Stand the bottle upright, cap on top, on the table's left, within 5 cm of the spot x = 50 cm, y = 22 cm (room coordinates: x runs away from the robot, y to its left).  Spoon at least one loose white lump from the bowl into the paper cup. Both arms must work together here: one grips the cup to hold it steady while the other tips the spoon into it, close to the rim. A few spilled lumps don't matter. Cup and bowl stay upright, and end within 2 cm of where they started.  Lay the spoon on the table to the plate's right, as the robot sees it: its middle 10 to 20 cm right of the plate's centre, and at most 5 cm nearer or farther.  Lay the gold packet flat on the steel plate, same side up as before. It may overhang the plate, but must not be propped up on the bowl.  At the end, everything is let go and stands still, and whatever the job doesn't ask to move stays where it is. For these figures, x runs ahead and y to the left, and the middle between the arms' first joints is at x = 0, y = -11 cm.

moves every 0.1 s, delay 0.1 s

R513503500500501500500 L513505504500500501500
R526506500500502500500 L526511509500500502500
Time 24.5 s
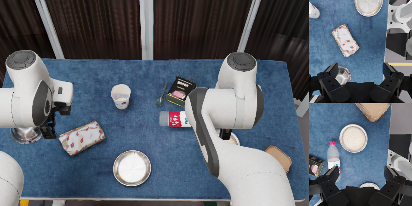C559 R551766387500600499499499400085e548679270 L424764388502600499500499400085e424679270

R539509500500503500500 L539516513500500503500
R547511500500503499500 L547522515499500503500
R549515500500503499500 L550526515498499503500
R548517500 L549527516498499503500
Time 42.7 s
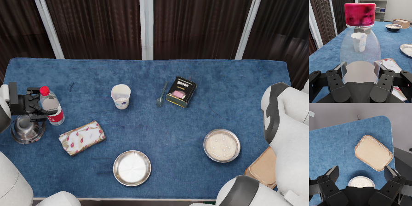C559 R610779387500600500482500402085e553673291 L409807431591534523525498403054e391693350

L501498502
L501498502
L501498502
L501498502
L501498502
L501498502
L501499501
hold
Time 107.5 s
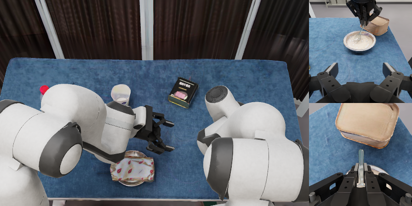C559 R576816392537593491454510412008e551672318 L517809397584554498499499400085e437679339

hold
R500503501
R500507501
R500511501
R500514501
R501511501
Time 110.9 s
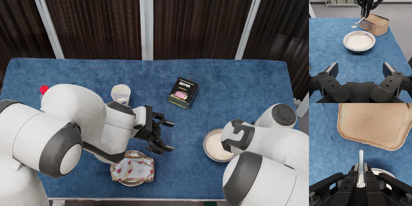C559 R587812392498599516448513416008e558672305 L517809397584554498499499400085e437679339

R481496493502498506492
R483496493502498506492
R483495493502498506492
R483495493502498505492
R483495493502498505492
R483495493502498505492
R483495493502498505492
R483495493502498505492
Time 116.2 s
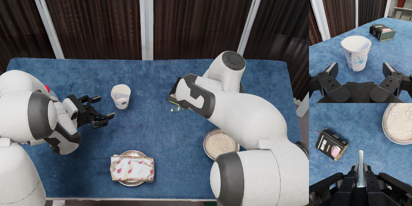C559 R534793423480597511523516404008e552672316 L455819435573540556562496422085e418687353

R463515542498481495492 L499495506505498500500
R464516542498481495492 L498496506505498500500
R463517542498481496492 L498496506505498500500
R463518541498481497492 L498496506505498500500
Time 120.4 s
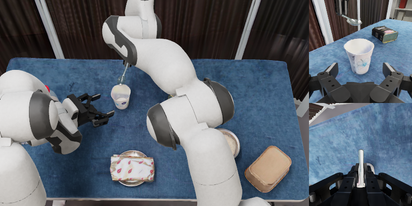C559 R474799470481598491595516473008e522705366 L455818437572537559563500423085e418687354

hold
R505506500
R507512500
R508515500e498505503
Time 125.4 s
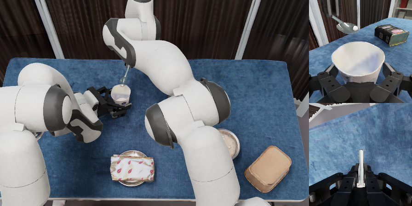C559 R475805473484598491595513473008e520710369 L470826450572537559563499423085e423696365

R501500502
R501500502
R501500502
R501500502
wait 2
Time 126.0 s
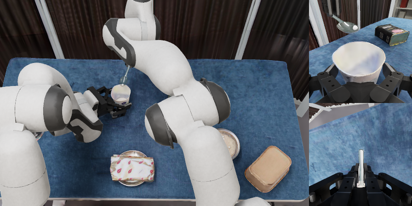C559 R475805474485598491595512472008e520710369 L470827450572537559563499423085e423696365

hold
hold
hold
hold
L499499499500500500465
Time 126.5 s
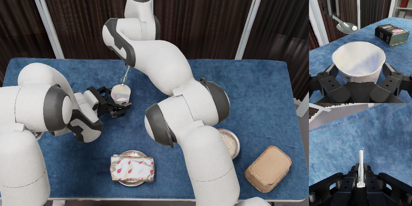C559 R475805474485598491595512472008e520710369 L470827450572537559563499423085e423696365

L499499499500500500465
L499499499500500500466
L499499499500500500482
L499499499500500500486
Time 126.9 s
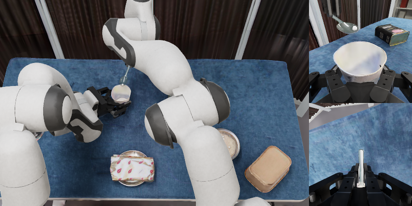C559 R475805474485598491595512472008e520710369 L470827450572537559563499423062e423696365

L499499499500500500488
L499499499500500500488
L499499499500500500488
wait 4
R499498498506500499492
R499496496511500498492
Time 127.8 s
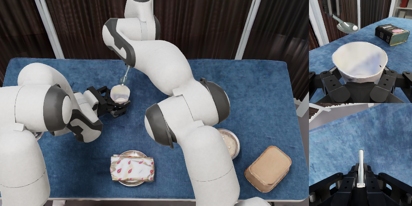C559 R475805474485599491595512472008e520710369 L470827450572537559563499423062e423696365

R498493493516500497492
R499491485517500496492
R502488480517500495492
R506486478518500495492
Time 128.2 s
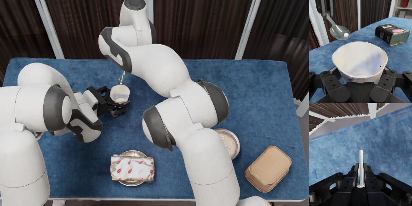C559 R473805476488599506596513475008e519706365 L470827450572537559563499423062e423696365

R509486478517501495492
R511488477517501496492
R511490477516501496492
R511491477516501496492
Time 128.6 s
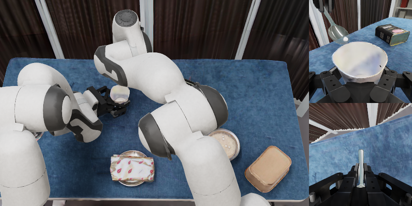C559 R472802474493597523597512477008e516699357 L470826450572537559563500423062e423696365

R510492477515501496492
R509492477515501497492
R508492478514501498492
R509492478514501498492
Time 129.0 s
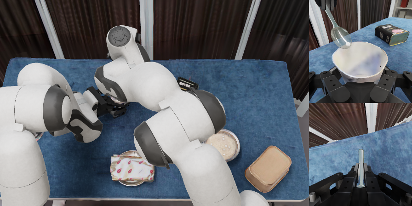C559 R471800471498592538597510479008e514695351 L470826450572537559563500423062e423696365

R509492478514501498492
R509492478514501498492
R509493478514500498492
R509494479513500498492
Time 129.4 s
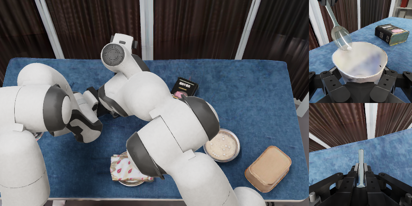C559 R471798468503584554598509481008e508693343 L470826450572538559563499423062e423696365

R508495480513500499492
R507496483514501498492
R507499488510501499492
R506500490511501499492e473511475
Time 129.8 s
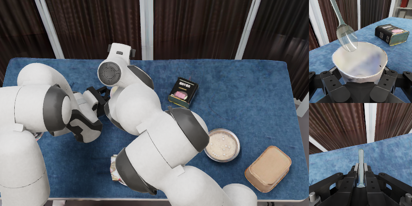C559 R470796463505577563598508482008e502693335 L470826450572538559563500423062e423696365

R506500492512500498492
R509499494510500499492
R509499493511500499492
R508498492512500498492
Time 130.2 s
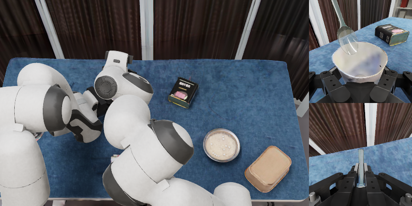C559 R470796462507571570598507483008e494697328 L470826450572538559563500423061e423696365

R508497493510501499492
R509498495507501500492
R509497497505501501492
R511496499503501502492
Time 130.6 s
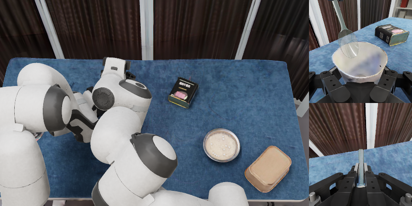C559 R469796460508566575599506484008e488701324 L470826450572537559563500423061e423696365

R512495499502501502492
R511495498502501502492
R510496497502501502492
R509497497
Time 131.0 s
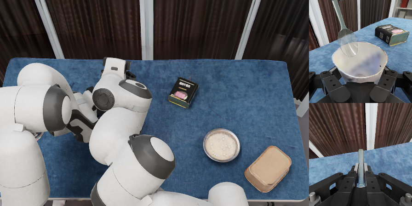C559 R469796461508565575599506484008e487702323 L470826450572537559563500423061e423696365

R509497497
R509497497
R509497497
R509497497
R509498497
R507499497
R504500498
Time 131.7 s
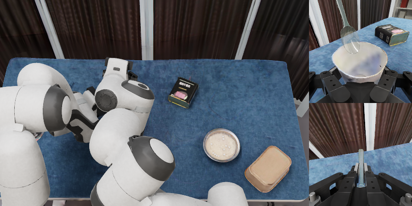C559 R471795460508564576599507484008e487702323 L470826450572537559563500423061e423696365

hold
hold
hold
hold
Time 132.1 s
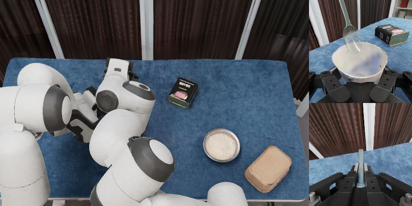C559 R472795460508564576598507484008e487702322 L470826450572537559563500423061e423696365

hold
hold
hold
hold
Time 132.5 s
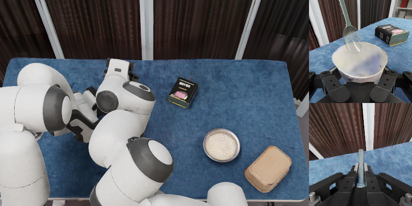C559 R472795460508564576598508483008e487702322 L470826450572537559563500423061e423696365

hold
R502493508493504499492 L500501501500500500524
R504487516486508498492 L500501501500500500524
R511483520479512499492 L500501501500500500524
R513474521475512503492 L500501501500500500514
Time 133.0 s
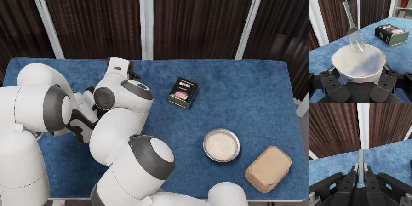C559 R475797461515568572597503476008e489701324 L470826450572537559563500423077e423696365

R523473512478509507492 L493497495
R531476501483507509492 L486493489
R538486490486506509492 L479489483
R527493485489504507492 L480488483
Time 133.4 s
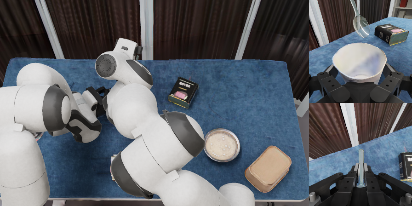C559 R484794466521581556593501464008e502693335 L469826449572537558563500422085e423696364

R526500480489503507492 L480481479
R527501477489503508492 L481475477
R533501476489503509492 L480471475
R529495479490502508492 L483473478
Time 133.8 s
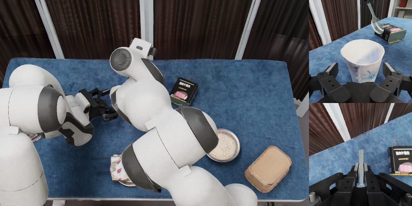C559 R494798462520586547591502458008e509689336 L463824446572537558563501422085e421693361

R529494477490502509492 L486466480
R527493473490503510492 L489460482
R529496469489504510492 L490454483
R522493473490502509492 L492459485
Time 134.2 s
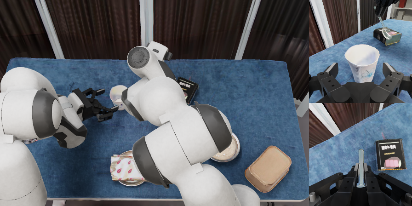C559 R505802457518590539588503452008e515686337 L459817442572537558562502422085e420688355

R520494470490502510492 L488463482
R519494467490503510492 L484468479497498499500
R521496463489504511492 L480470476497498500500
R516494468491502510492 L482475479497498500500
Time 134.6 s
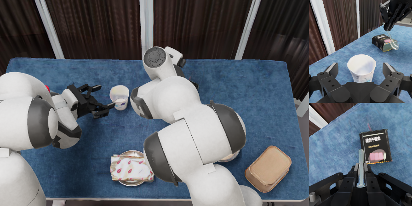C559 R514806449515594529584503446008e521683337 L456807440573536558562501421085e420682346

R513494465490502511492 L488481483498498500500
R511494462490503511492 L494488487498498499500
R511495457489503512492 L498493490497498499500
R506492464492502510492 L499496492497499499500
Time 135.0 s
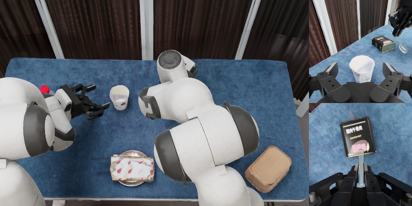C559 R522810438510598518579503439008e528680335 L453802437572536559562502422085e420679340

R503492462492502511492 L499496493497499499500
R501493459491503511492 L498496494497499499500
R500494454490503512492 L498496494498498499500
R499492463493501511492 L498496494498498499500
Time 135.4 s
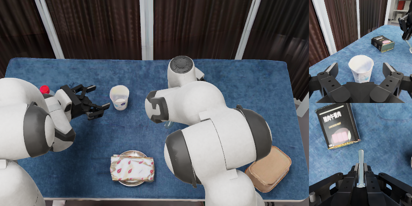C559 R526813428506599510575502434008e532678333 L453802437573537558562502422085e420679340

R496491461493501511492 L498496494498498499500
R494491459493502511492 L498496494498498499500
R493493454492503512492 L498496494498498499500
R492490463494502511492 L498495494498498499500
